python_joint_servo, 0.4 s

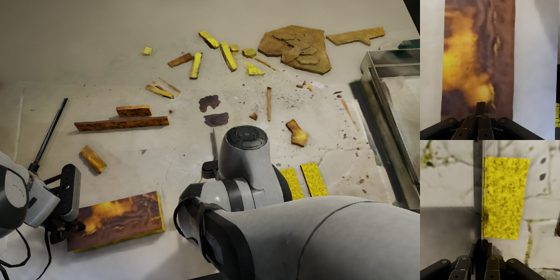R joints -67 -17 112 -154 51 141 0, 249 -52 26, -24 7 -97, 0 -100 -7, 17. L joints 20 -3 -11 -159 -14 141 106, 309 325 57, -23 -19 -95, -97 -6 24, 0. Camera 147 21 772, 43 -8 -90, -19 -98 0
right.servo_j([-1.162, -0.298, 1.957, -2.679, 0.883, 2.453, -0.007])
right.gripper.move(0.017)
left.servo_j([0.343, -0.057, -0.197, -2.780, -0.251, 2.456, 1.850])
left.gripper.move(0.000)

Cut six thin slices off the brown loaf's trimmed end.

right.servo_j([-1.117, -0.250, 1.879, -2.742, 0.834, 2.518, -0.034])
right.gripper.move(0.000)
left.servo_j([0.338, 0.006, -0.198, -2.745, -0.284, 2.474, 1.868])
